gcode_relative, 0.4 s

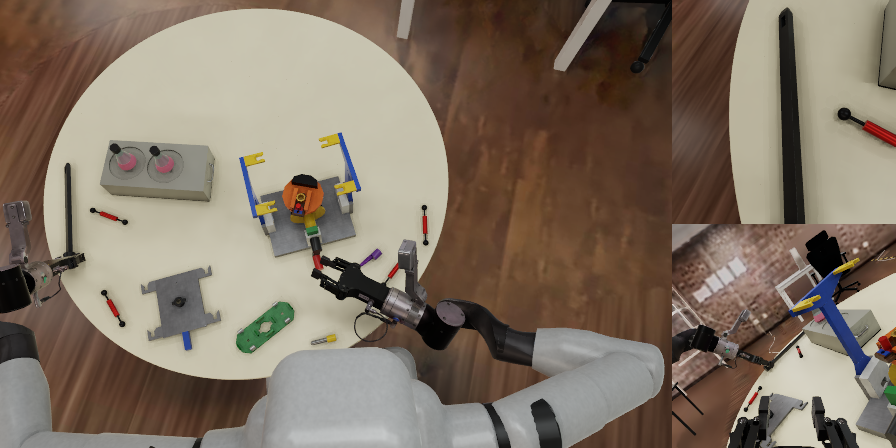R 317 8 193, 54 84 4, 70 -43 -56, 36. L 454 610 21, 49 4 -87, 9 -100 0, 37. Camera 63 -4 1176, 33 -2 -94, -11 -99 -2

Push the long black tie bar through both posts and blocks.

T1 G91 G1 X0.0 Y0.0 Z0.0 A0.0 B0.0 C0.0 S36.4
T2 G91 G1 X0.3 Y0.9 Z-0.1 A-0.1 B0.1 C0.0 S0.0
